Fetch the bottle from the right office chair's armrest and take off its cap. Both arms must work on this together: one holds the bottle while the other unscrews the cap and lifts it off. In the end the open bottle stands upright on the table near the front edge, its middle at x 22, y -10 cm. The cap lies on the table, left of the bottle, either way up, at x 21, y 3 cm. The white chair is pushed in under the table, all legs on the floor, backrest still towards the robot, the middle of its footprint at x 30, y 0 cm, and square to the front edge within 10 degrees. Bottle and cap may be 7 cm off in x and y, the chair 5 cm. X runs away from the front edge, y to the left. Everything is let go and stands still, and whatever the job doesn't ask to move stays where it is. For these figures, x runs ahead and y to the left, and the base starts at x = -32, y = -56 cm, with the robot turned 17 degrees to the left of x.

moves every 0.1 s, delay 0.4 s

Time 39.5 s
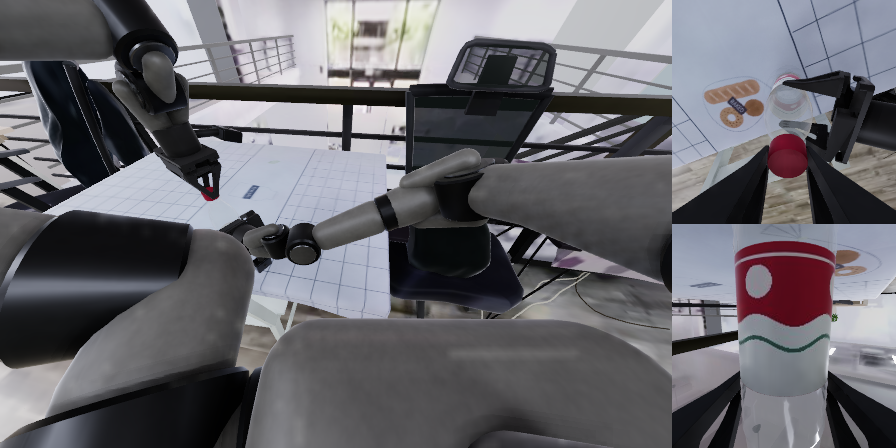C546 R431591331425529560438500422061e551542306 L433565330500600500584500445029e423497254

L501493502
L501497502
L501497502
L501497502
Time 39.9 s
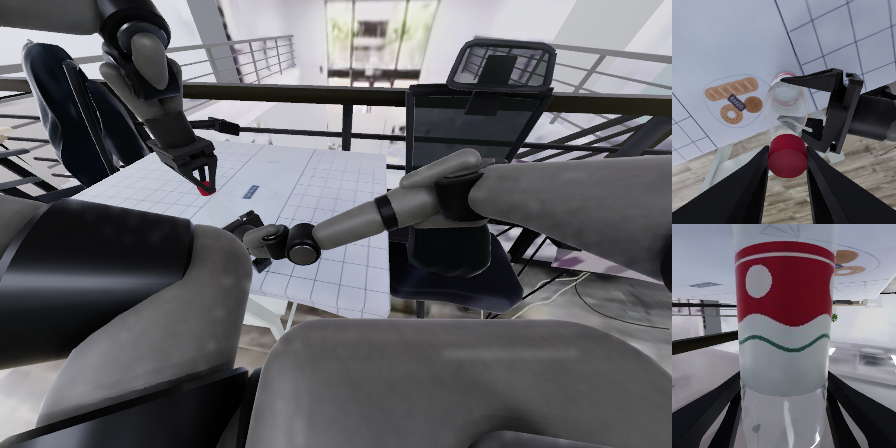C546 R431591331425529559438500422061e551542306 L433560329500600500584500445029e427492253

L500497502
L500498501
L500498501
L500498501
L500498501
hold
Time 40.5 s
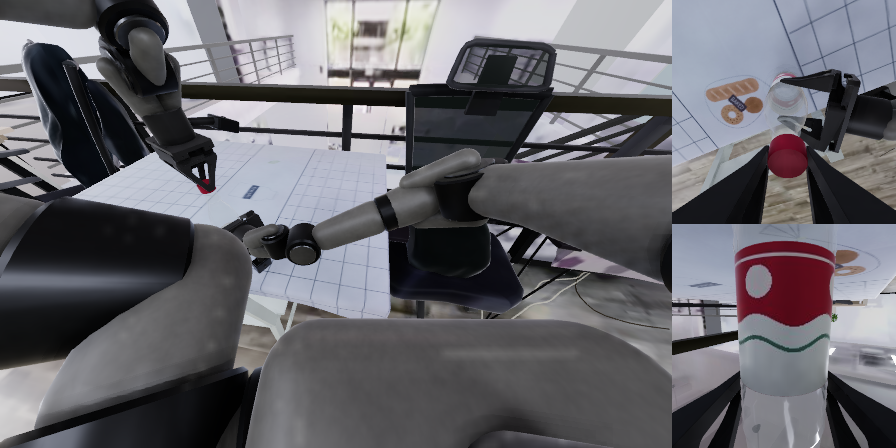C546 R431591331425529559438500422061e551542306 L433560329501600500583499445029e427491253

R500498500500500500505 L494499500500501500490
L487499501500503500490
R500498499500500500514 L473501502500506501490
R500498499500500500505 L464501503500509501490
R499498499500500500514 L461507503500509500490
R499497499500500500509 L463513503501510500490
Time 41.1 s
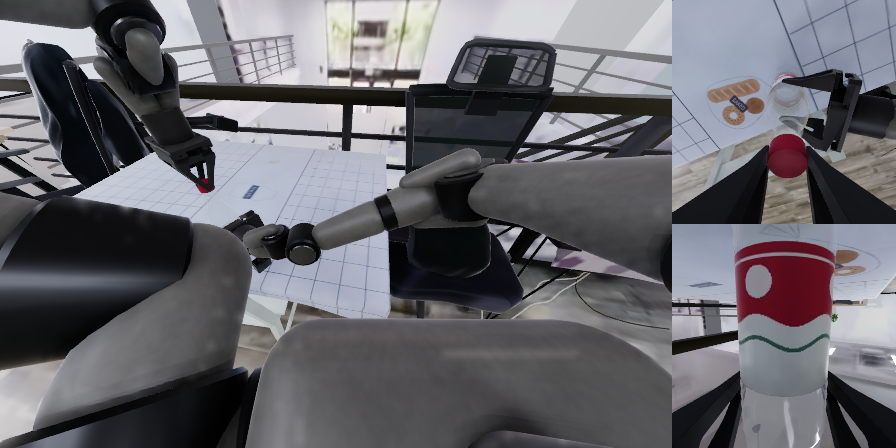C546 R431591331425529559438500422061e551542306 L431560330501600500582499443029e427491252

R500497500500500500519 L467526502500511500490
R500498499500500500513 L471535502500511500490
R502498497500500500508 L476543502500511499490
R504497495 L476551501499511499490
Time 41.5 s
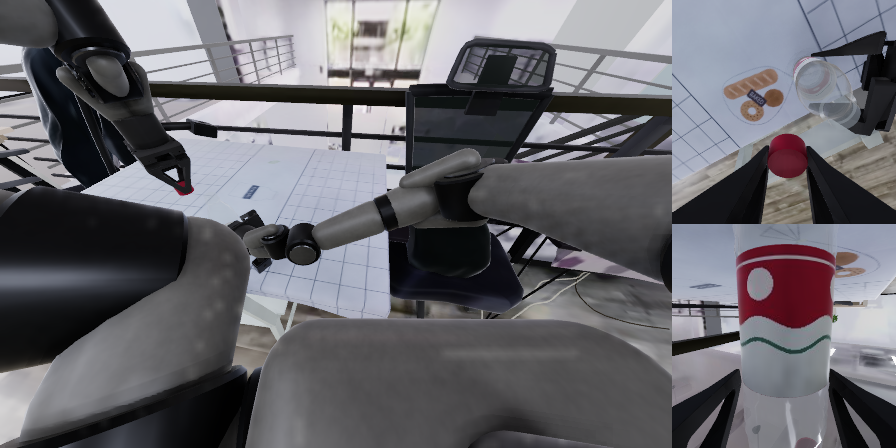C546 R431591331425530559438500422076e551542306 L415564331500600500574500433029e427491250

R510496491 L481553501499510499490
R517497491 L484553501500509500490
R521497488 L490555500500509500490
R521494488 L495556499500508499490e481536507
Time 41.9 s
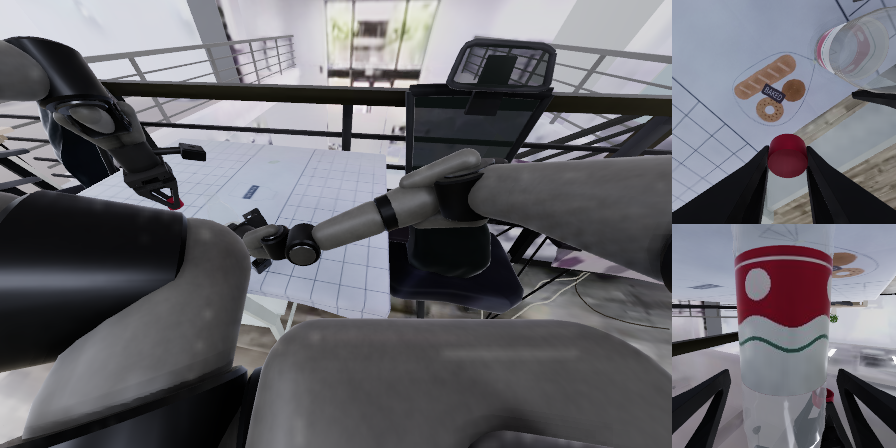C546 R431591329425530559438499422089e552542306 L404579332500600500562500421029e423496251

R522491486 L499552498499506499490e482537505
R524490484 L502548499500504498490
R527487483 L503537500500503499490
R529485482 L501527501
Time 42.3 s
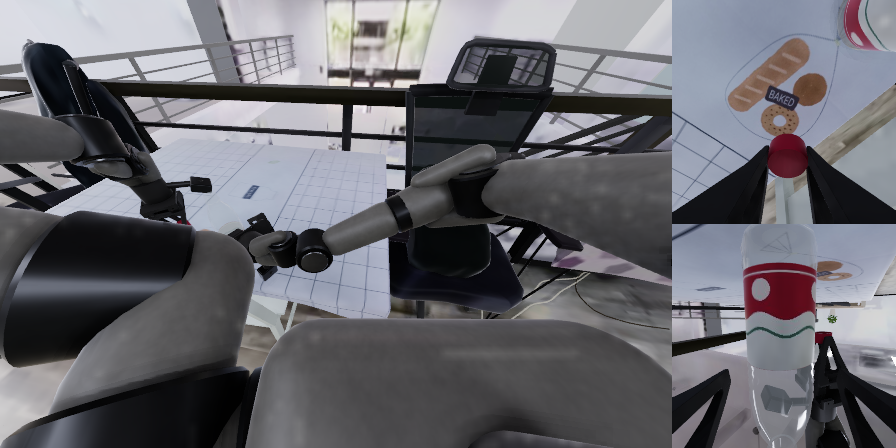C546 R438590324425530559438499422089e557540306 L399599332499600500551501414029e418506255

R526485484 L501517501
R524486487 L499512500
R516489492 L499507500
R511492495 L498503501
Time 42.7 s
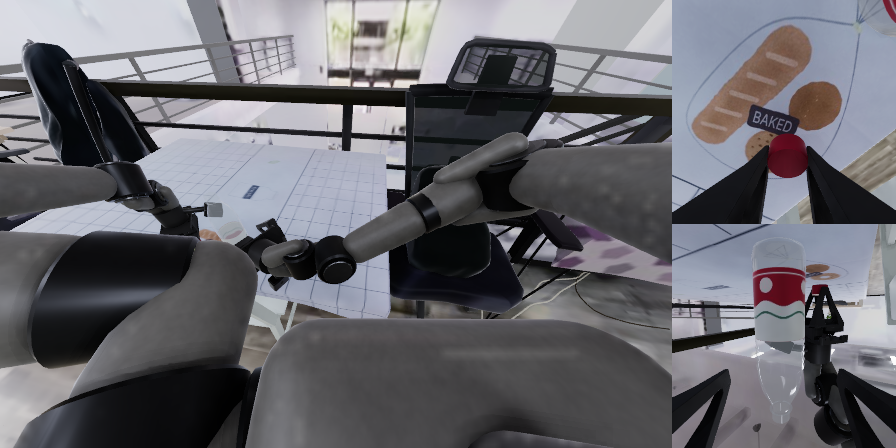C546 R448586316425530559438499421089e565535304 L399614332501600499547499412029e413517257

R505495499 L499502500
R503497500 L498501500
R501497501 L499501500501499500518
R500497501 L499501500500500500518
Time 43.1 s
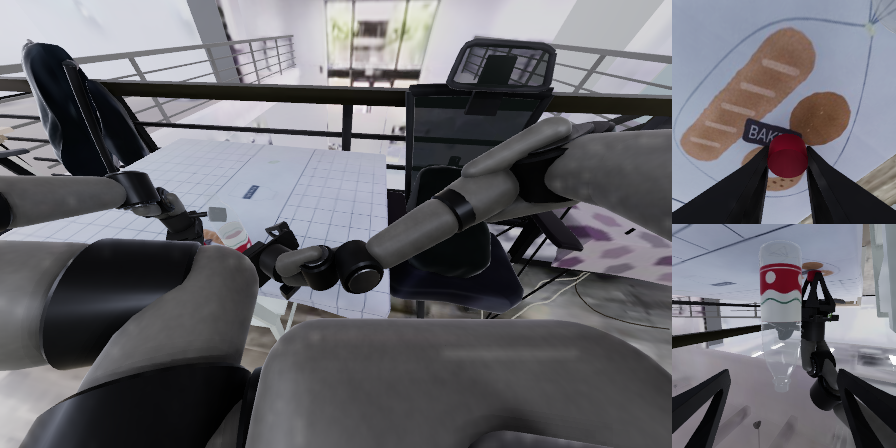C546 R454583312425530559438500422089e570531303 L400617332501600499546499411029e412520257

R500497501 L499500500500500500517
R500497501
R500497501
R501498500
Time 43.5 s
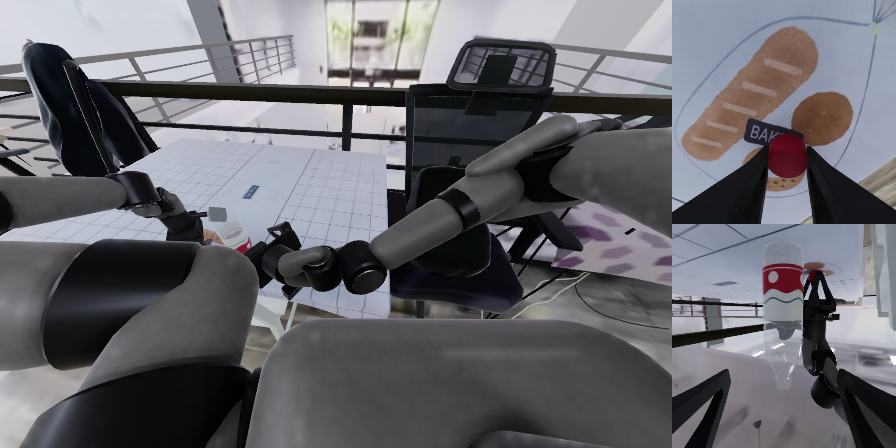C546 R455583311425530559438500422089e571530303 L399617332501600500547500412043e412520257

hold
L500496500
L501491500
L500477501500500500508
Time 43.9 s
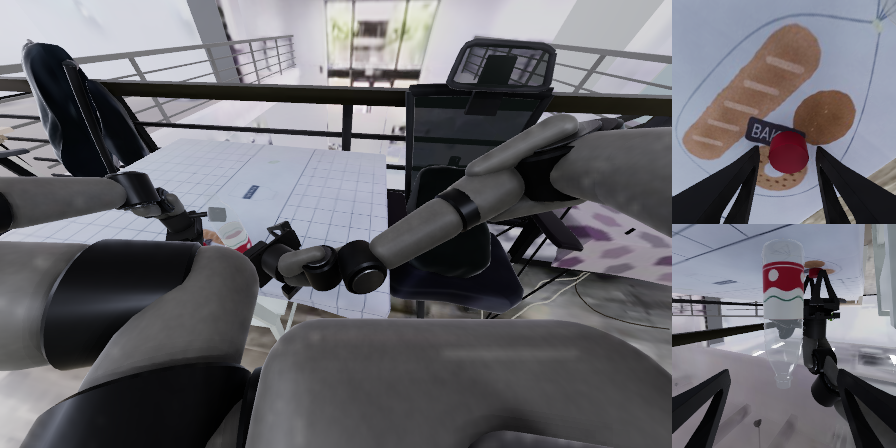C546 R455583312425530559438500422089e571530303 L399617332501600500547500412045e412520257

L501464501500500500508
L501448503501501500509
L502441503501501500505
L501444502501500501506
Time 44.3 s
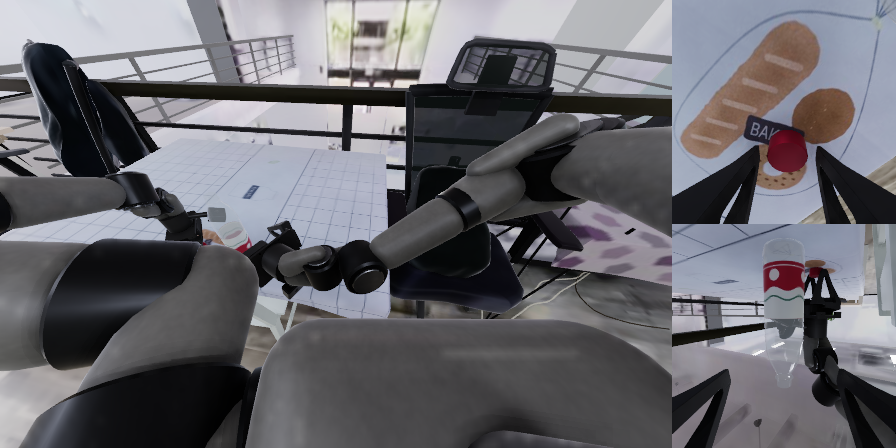C546 R455582311425530559438500422089e571530303 L398616331501600499548498412048e413517256

L502451502
L503468499e505486490
L502479499e502493492
L502491500
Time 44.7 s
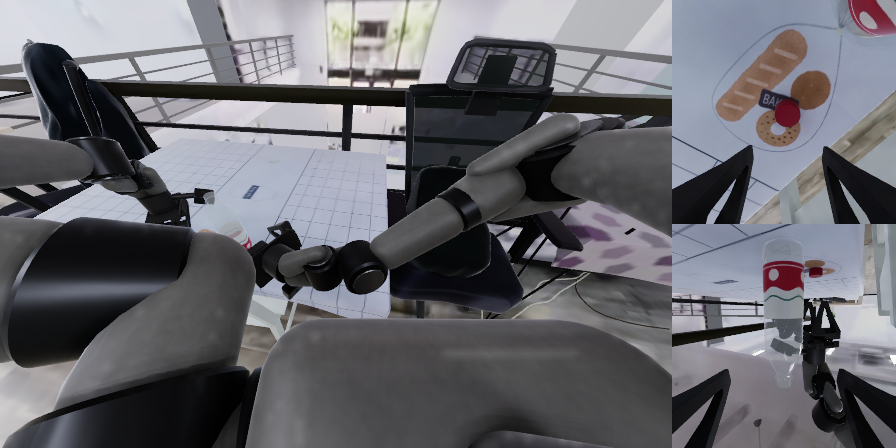C546 R455582311425530559438500422089e571530302 L398596332500600500547500412057e417507254

L501496499
L501498499
L501498499
L501498500
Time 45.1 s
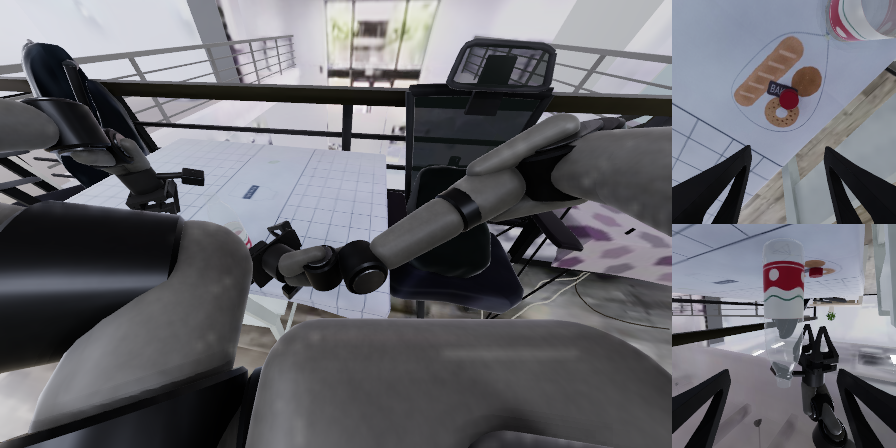C546 R455582311425530559438500422089e571530302 L399587332500600500547500412058e419502251

L501498500
L501498499
hold
hold
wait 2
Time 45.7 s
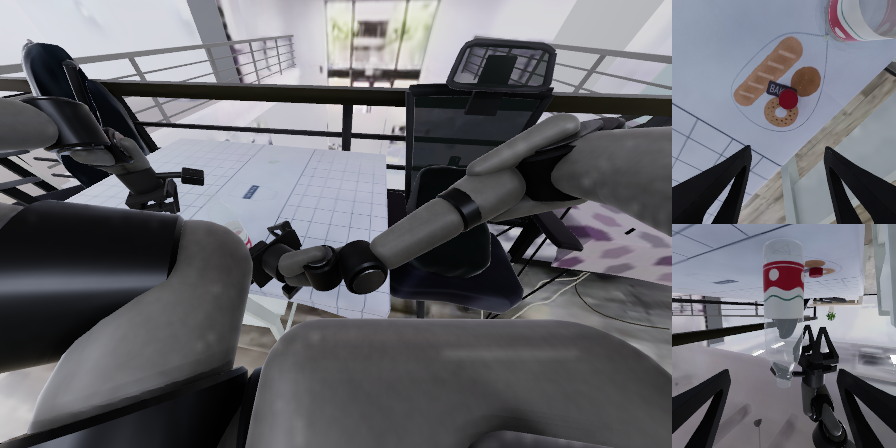C546 R455582311425530559438500422089e571530302 L399587332500600500547500412058e419502251

hold
hold
hold
hold
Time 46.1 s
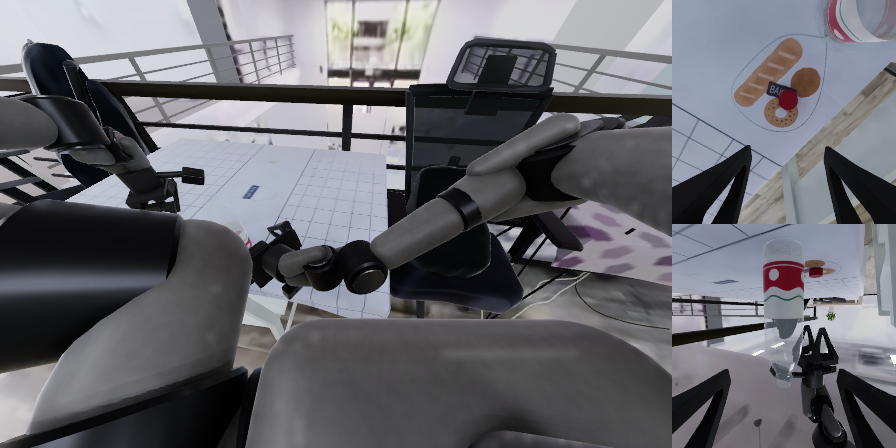C546 R455582311425530559438500422089e571530302 L399587332500600500547500412058e419501251

hold
hold
hold
hold
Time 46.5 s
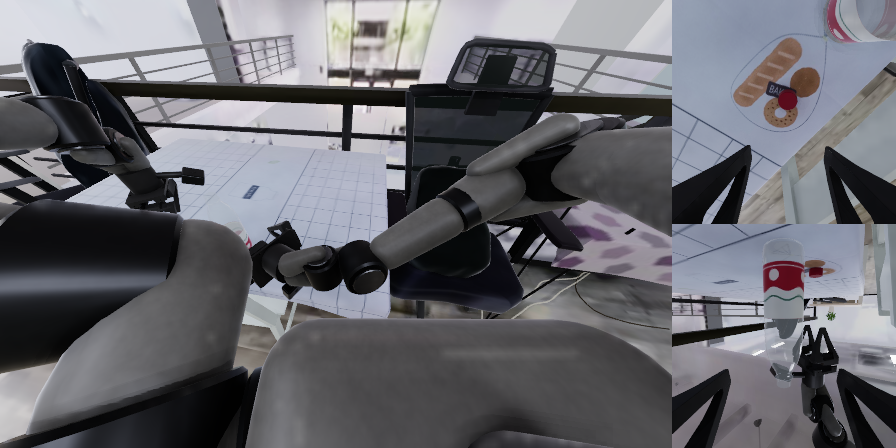C546 R455582311425530559438500422089e571530302 L399587332500600500547500412058e419501251

hold
hold
hold
hold
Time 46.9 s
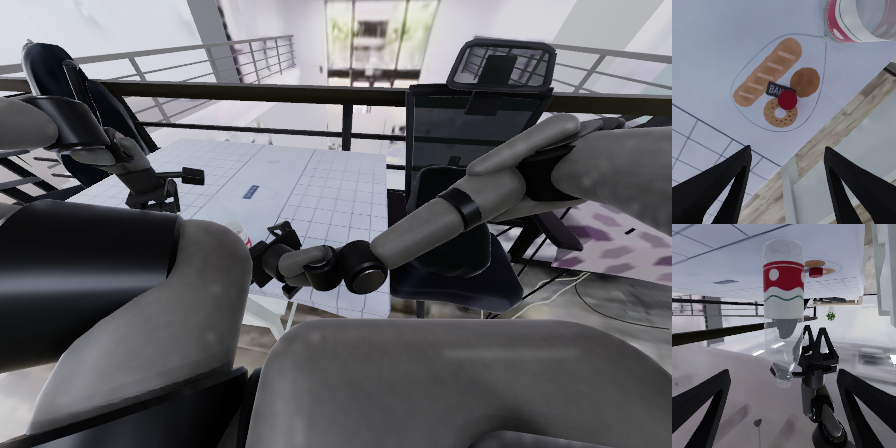C546 R455582311425530559438500422089e571530302 L399587332500600500547500412058e419501251

done
